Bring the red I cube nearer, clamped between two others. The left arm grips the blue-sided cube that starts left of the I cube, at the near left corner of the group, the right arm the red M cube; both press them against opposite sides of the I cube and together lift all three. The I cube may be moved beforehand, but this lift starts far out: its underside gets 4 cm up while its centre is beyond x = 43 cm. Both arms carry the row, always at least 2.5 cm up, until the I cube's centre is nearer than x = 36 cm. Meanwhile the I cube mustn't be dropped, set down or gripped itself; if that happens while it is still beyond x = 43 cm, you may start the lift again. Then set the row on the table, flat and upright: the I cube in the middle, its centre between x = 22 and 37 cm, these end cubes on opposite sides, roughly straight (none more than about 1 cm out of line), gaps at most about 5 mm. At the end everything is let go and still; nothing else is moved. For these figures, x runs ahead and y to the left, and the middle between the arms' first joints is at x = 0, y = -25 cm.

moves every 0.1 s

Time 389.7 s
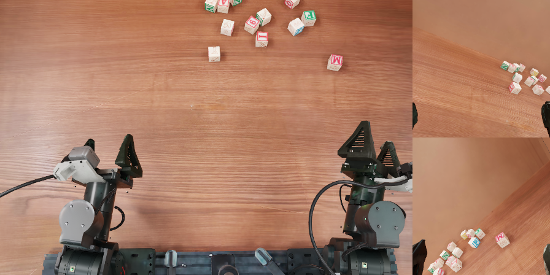C572 R582670303530497595574563478092 L448677304506509599592461498091

R503499513
R507498526
R503508537492497498493
R497515541486494495493
R493504540488492493500
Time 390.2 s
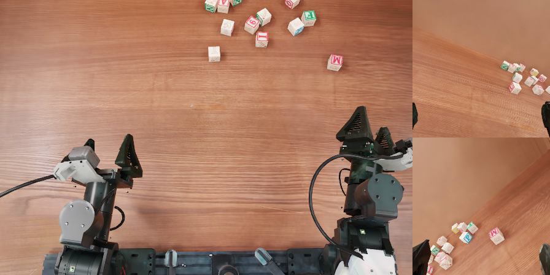C572 R583677314528508596576559473086 L448677304506509599592461498091

R486491539493492492500
R479489538495492491500
R474494538494492491500
R483488527498496493500
R484488526499497493492
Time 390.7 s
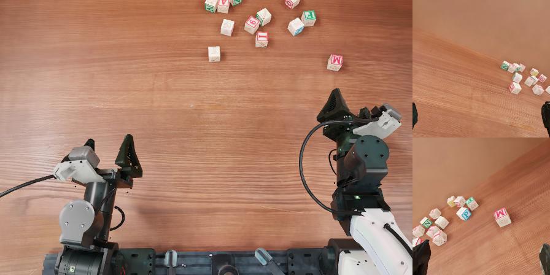C572 R575682327518522596583548473084 L448677304506509599592461498091

R481491528498497493492
R475496534495495492500
R484491526498498494500
R484493526497498493500
R480497529495497493500
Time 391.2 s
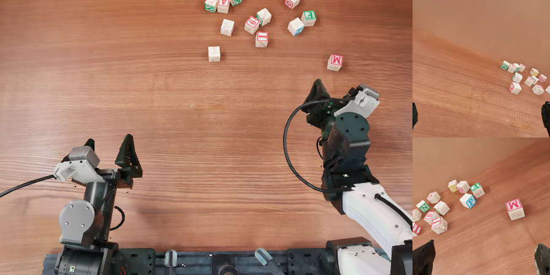C572 R566686335513532594589538475079 L448677304506509599592461498091

R474501535493495492500
R482494527497497494500
R481494527498497494492
R478497530496496494492
R472502535493495493500
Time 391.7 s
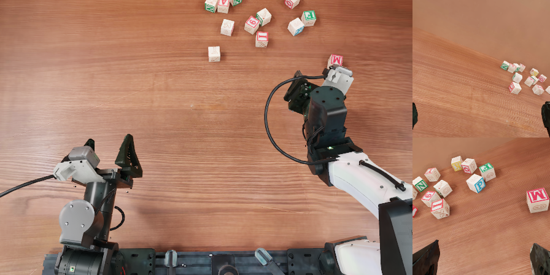C572 R557692345509544589593527477071 L448677304506509599592461498091

R480496527497497495500
R480495528498497495500
R478498531496496494500
R471503536493495493500
R478497528497496495500
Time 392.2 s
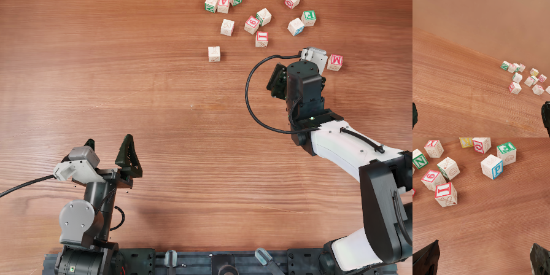C572 R548698354507555583597517481071 L448677304506509599592461498091

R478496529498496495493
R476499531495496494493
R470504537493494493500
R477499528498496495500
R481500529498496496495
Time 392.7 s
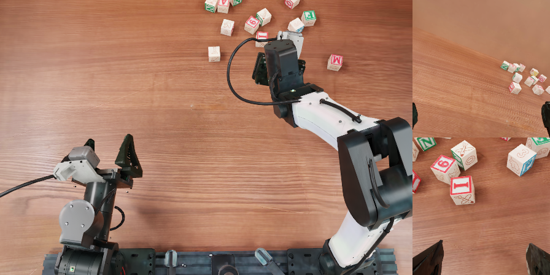C572 R540703363506564577599508486064 L448677304506509599592461498091

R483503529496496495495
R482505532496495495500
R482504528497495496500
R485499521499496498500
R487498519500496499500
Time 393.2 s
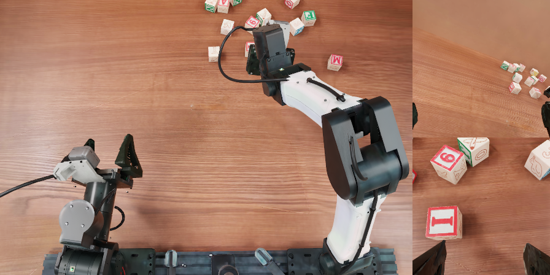C572 R536708371507570571599501489061 L448677304506509599592461498091

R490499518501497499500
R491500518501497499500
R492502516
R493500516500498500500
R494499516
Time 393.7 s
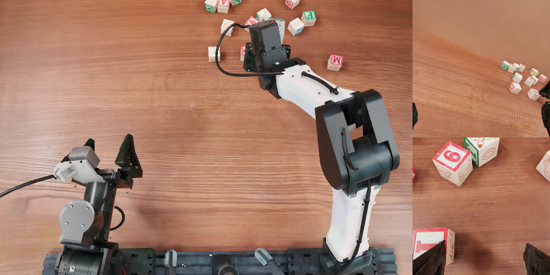C572 R535711374507572569600499492061 L448677304506509599592461498091

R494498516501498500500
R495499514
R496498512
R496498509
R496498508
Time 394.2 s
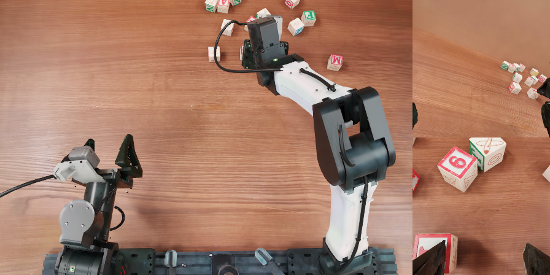C572 R534711376506572569600498493061 L448677304506509599592461498091

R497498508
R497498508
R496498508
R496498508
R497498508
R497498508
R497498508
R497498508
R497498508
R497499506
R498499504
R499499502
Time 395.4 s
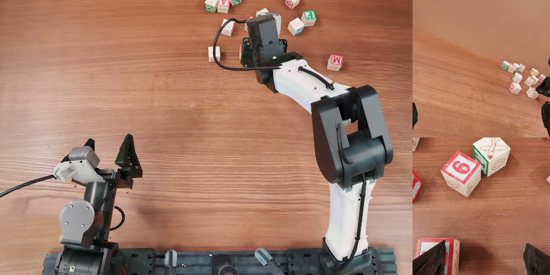C572 R533711378505572570600499494061 L448677304506509599592461498091

R499499502
R500498502
R500499502
R500499501
R500499501
R500499501
R500499501
R500499501
R499499501
R497489492
R494479483
R488477474
R482475470
R480475472503500501500
R486479475503502501500
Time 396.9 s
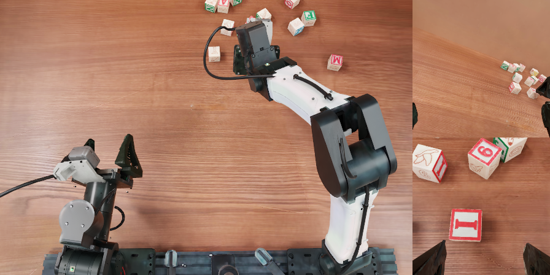C572 R527707370503573568600498497061 L448677304506509599592461498091

R494482480503503501500
R497489487503504501500
R498493493502503501500
R499496496502503500500
R498498497502503500500
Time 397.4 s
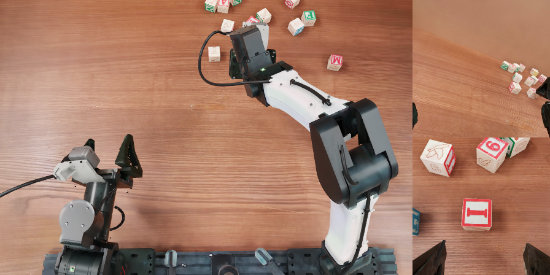C572 R525707367504573569600498497061 L448677304506509599592461498091

R497500498502502500500
R496503499
R496505500
R497505499
R498503499
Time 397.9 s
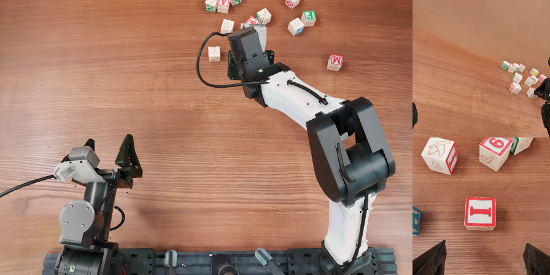C572 R524708367504573569600498497061 L448677304506509599592461498091

R498499499502502501500
R498498499502502501500
R499499499502502500500
R499499498
R499499498
R499499498
R499499498
R499499498
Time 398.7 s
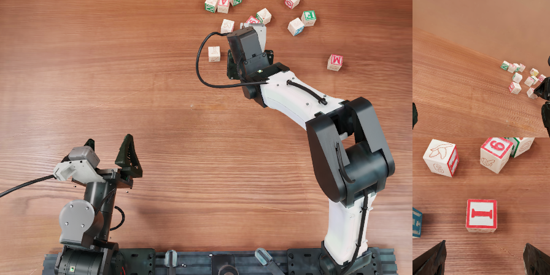C572 R523708368504572570600498497061 L448677304506509599592461498091

R500500498
R501501498
R502502498
R501502498
R501502497
R502511503
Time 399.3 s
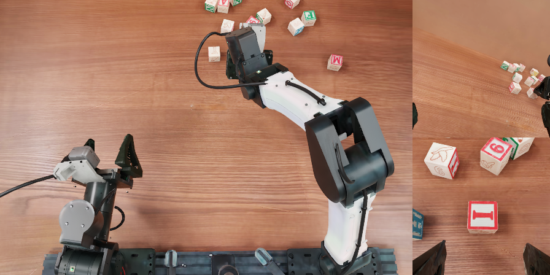C572 R523707368504571571600498495061 L448677304506509599592461498091

R502520509
R503529515498499500500
R504531519
R502520524
R502511526
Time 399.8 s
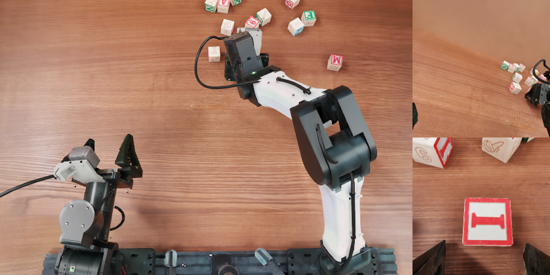C572 R523718373505572569600498495061 L448677304506509599592461498091

R502505519
R503505510
R503504504499498500460
R503504504499498500460
R504505503499498499481
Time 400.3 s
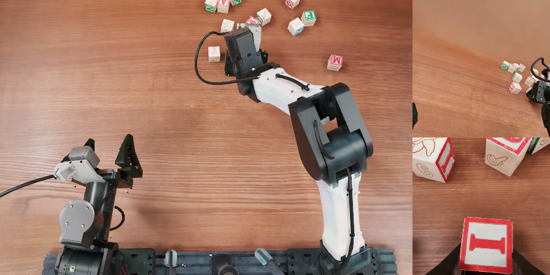C572 R522718376504571571600499496030 L448677304506509599592461498091

R504504503499498499490
R504505503499499500490
R504505503499499500490
R504495500
R504485497
R504472486499498500490
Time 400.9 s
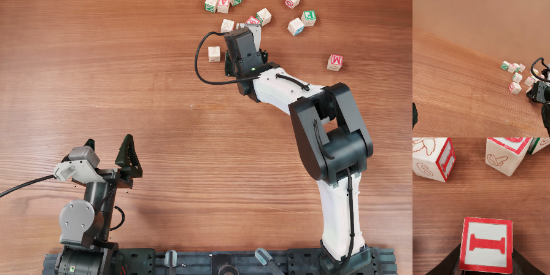C572 R523718375504572570600498496030 L448677304506509599592461498091

R504459477499496500490
R504465468501495501490
R501474466503494502490
R498490464502494501490
R497504470500494500490
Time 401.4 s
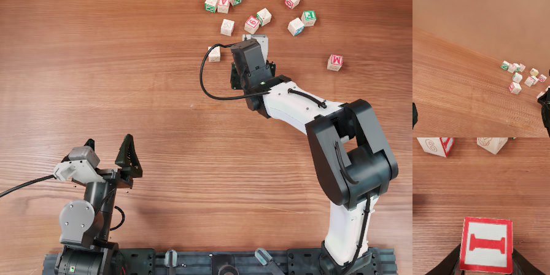C572 R525713362502572569600498499030 L448677304506509599592461498091

R497507479501494501490
R499504487501495501490
R499501489501496501490
R497498492502496501490
R497498493502496501490
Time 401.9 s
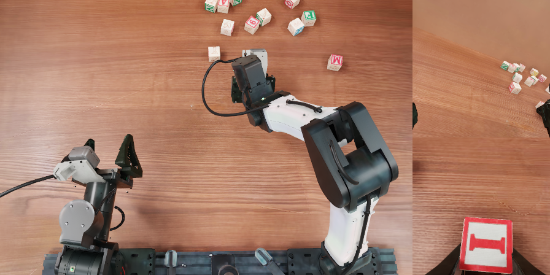C572 R525718358500572570600498501030 L448677304506509599592461498091

R497499494501497501490
R498501493500497500490
R498504492499497500490
R498506491499497500490
R498506491498497500490
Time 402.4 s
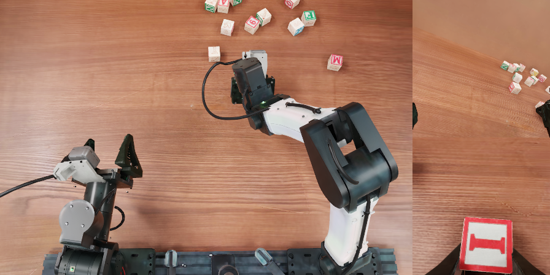C572 R525718358499570572600499501030 L448677304506509599592461498091

R499506491498497499490
R499506491497497499490
R499506491497497499490
R499506491497497499490
R499506491497497499490
R499506491497497499490
R499506491497497499490
R499506491497497499490
R499506491497497499490
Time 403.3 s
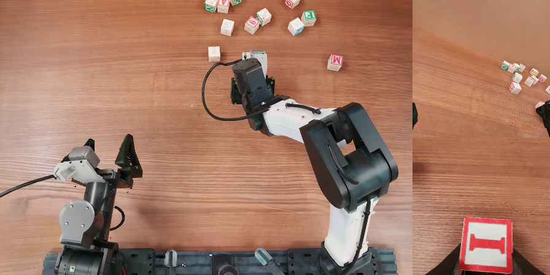C572 R525718357499569572600499502030 L448677304506509599592461498091

R499506492497497500490
R500505494498498499490
R500505494498498499490
R500506494497498499490
R500506495497498499490
R500505495
R500505495
R500505495
R500505495
R500505495
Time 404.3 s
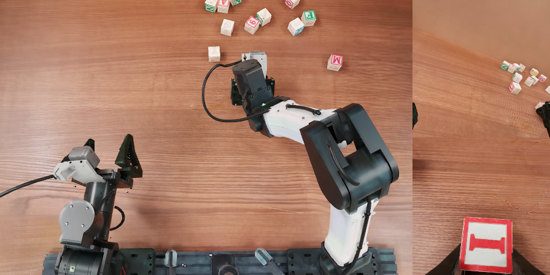C572 R525718357499569572600499503030 L448677304506509599592461498091

R500505496
R499504496
R499504497
R500504497
R500504497
R500504497
R500504497
R500504497
R500504497
R500504497
R500504497
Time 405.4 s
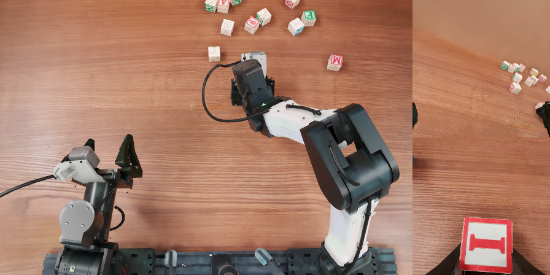C572 R525718357498570572600498504030 L448677304506509599592461498091

R500502498499500501528 L501499513
R500500500499500500528 L503498527
R500500501499500500517 L509513536491500503492
R499500502 L513523537486500505492
R499500502 L515512536489500506500
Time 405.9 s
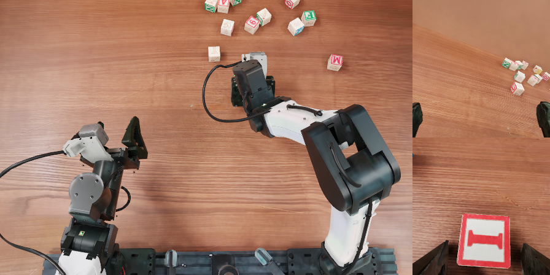C572 R525718356499570571600498504056 L451680315508515599593463498084

R499492498 L519501534493499507500
R499484493 L524502531494498508500
R500477491 L527505529494498508500
R499478496503501501500 L514501520497496506500
R499465498507503502500 L514501520498496506492
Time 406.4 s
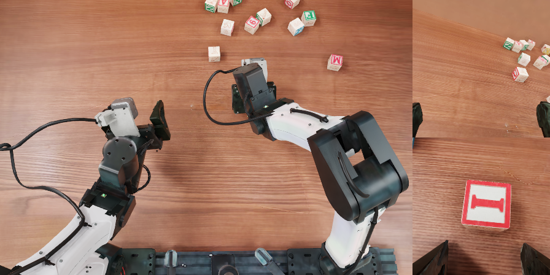C572 R525718350498576565600497507056 L462685326508528596596471501082

R499452497509505502500 L520501522498496506492
R499439495510506502500 L529506526495497507500
R499444506513507503500 L519502519497497505500
R513451512514509503500 L518503519497496504495
R527460511512511502500 L521507520495496505495
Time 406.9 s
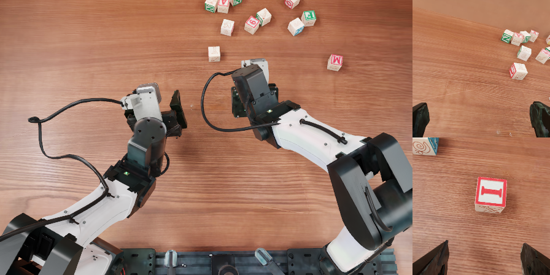C572 R525708344497576565600497508056 L472688333506535593598479502073

R537459510512512502500 L530511524493497506500
R531461513512511502500 L519505518497497504500
R535468515512510501500 L520504518497497503500
R540476513511509500500 L523508520495497504500
R549478514511510500500 L531511524494498505500
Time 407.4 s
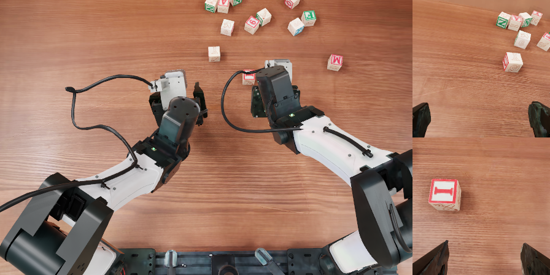C572 R538705342503574567600497499056 L483694341503545589599486503072

R535475515511507500500 L522507518497498503500
R534474515512506500500 L521507518497497503492
R537475515512506501500 L524510520495497505492
R547476514512508500500 L531513525494498506500
R535476514511507500500 L522508518496498504500
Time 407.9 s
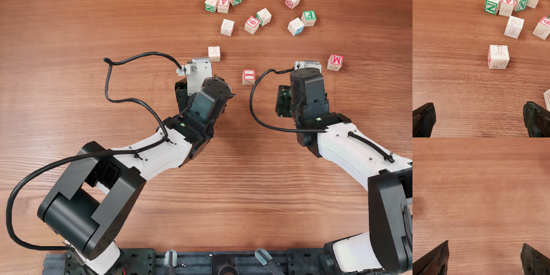C572 R553706343507572569600498492056 L494699349500553585600494504065

R534476513511506499500 L517510520497497503500
R538476514512506500500 L515514524496497504495
R548476514513507499500 L519520530494498505495
R536476513511506499500 L513516521496498504500
R532481518511505498500 L507513519498498503500
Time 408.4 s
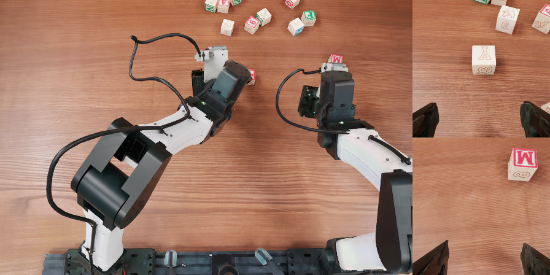C572 R566706343511569571599499486056 L501705357497559581600499504060

R531483523511505498500 L502511518498499502500
R535488523510506498500 L501513519498499502500
R532494519507506498500 L500514516498499503500
R523490518507505498500 L498512512498499503500
R518488520508504498500 L498509508498500503500
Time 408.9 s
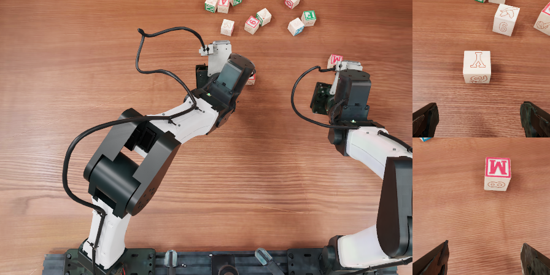C572 R575708346513567573599499483056 L503708362496560580600500505060

R515488523508504498500 L498505505
R515488524508505498500 L499504505
R515485526509505498500 L499505504
R516479529511505498500 L499505504
R516477530511505498500 L498505504
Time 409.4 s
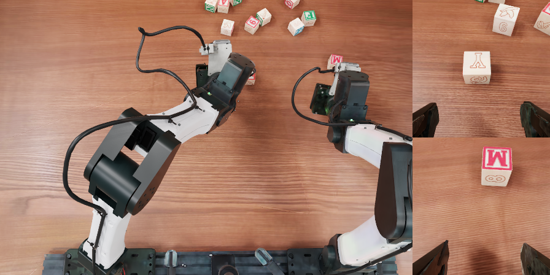C572 R576713347513568572599499483056 L503708362496560580600500505060

R516478529511505498500 L498505504
R515478528510505498500 L498505504
R514477526510505498500 L498505504
R513475525510505497500 L498505504
R513474523510505497500 L498505503
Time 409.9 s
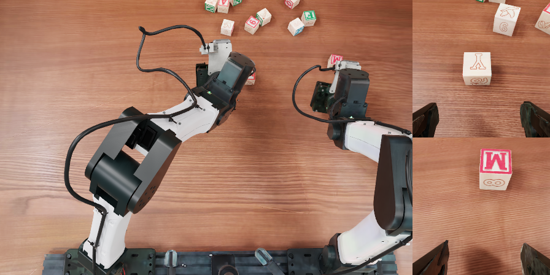C572 R576714349513568572599499483056 L503708362495561579600501505060

R513474523510505497500 L499503502
R513474523510505498500
R513474523510505498500
R513474523510505498500
R513474523510505497500
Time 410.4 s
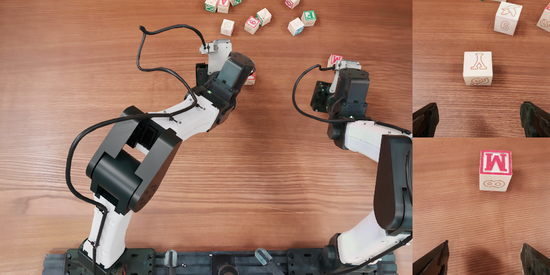C572 R577713350513567573598500483056 L502709363495561579600502505060

R513474522510505497500
R511478518508504498500
R511483513507504498500
R511483513507504498500
R510483513507504498500
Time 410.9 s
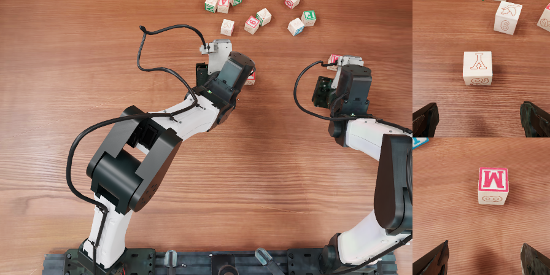C572 R577711352513565575598500482056 L502709363495561579600502505060

R509484512506504498500
R509484512506504498500
R509484512506504498500
R509484512506504498500
R509484512506504498500
R509486511505503498500
R507490507503503499500
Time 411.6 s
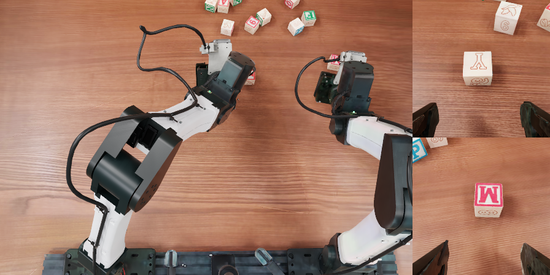C572 R579708354516562577598499480057 L502709363495561579600502505060

R504495503
R502497502
R502498502
R502497502
R501498502
R501498502
R501498502
R501498502
R501498502
R501498501
R501498501
R501499501
hold
R501499501
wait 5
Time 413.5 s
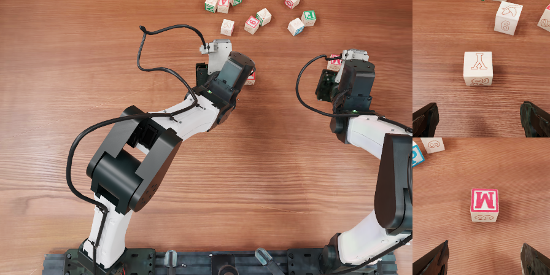C572 R579708355517561577598499479057 L502709363495561579600502505060

hold
R502505507 L499505507
R504511515 L497510514
R506516520 L496516520500499500500
R505518520 L496516521
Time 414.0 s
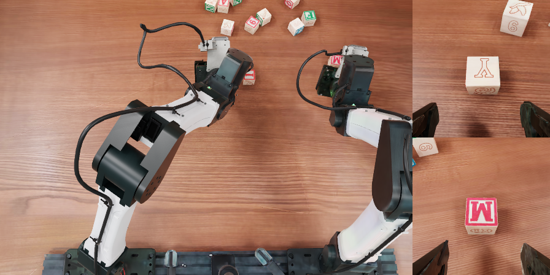C572 R581711360518561577597499478057 L501713367492561579600504507060

R502512514 L499510515
R501510512 L502507513
R500508512 L504505513501501497500
R501509512 L504506513501501497500
R500510509 L503507511
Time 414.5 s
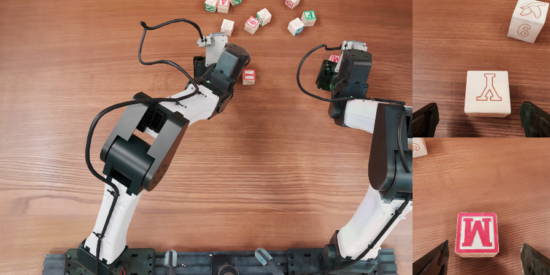C572 R583715365519561577597499477057 L500717372491561579600504508060

R498506506 L503504507
R498505505 L503502506
R498505506 L504502507501502498500
R498507507 L504503508501502498500
R498508507 L503505508
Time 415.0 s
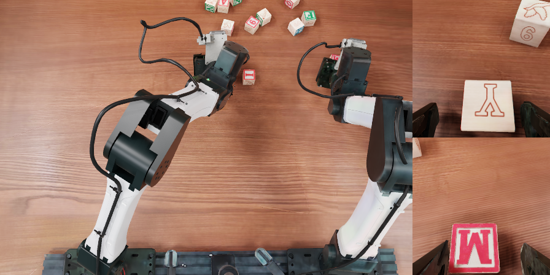C572 R584717368519561577597499476057 L500719375491561579600504508060

R498507506 L503505507
R497504504 L503503505
R497503501 L503503502
R497502500 L503503501
R497502500 L503503501
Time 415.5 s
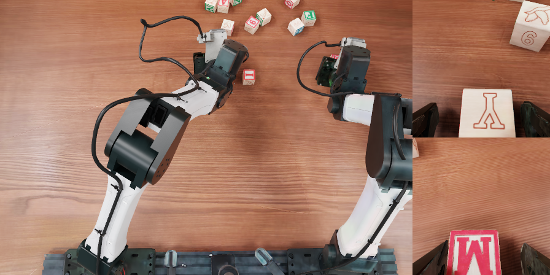C572 R584718369519561577597499476057 L500719376492560579600503508060

R497503500 L503503500
R497503500 L503503500
R496503500 L503503500
R496503500 L502503500
R496503500 L503503500
R496503500 L503503500
R496503500 L503503500
R497502500 L502503500
R497501500 L503503500
R498501499 L502503500
L502503500
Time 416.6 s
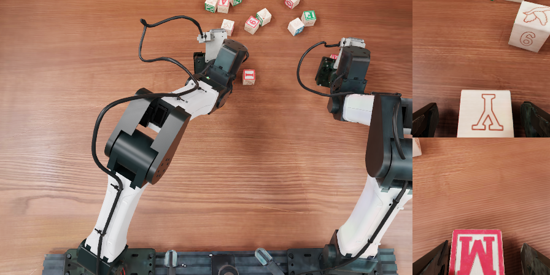C572 R584718369518561577597499478057 L500719377492560579600503508060

L502503500
L502503500
L502503500
L501503499
L501502499
L500503499
L500502499
L500502498
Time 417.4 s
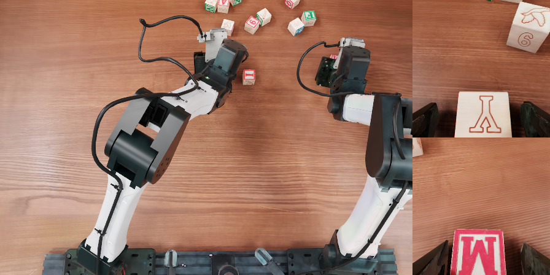C572 R584718369518561577598499478057 L500719377493560580600502507060

R500501499500500500462 L500502498499500500460
R500501499500500500462 L500502498499500500460
R500501499500501500483 L499502498499500500480
R500502499500501500490 L499502498499500500490
R500502499500501500490 L499502498499500500490
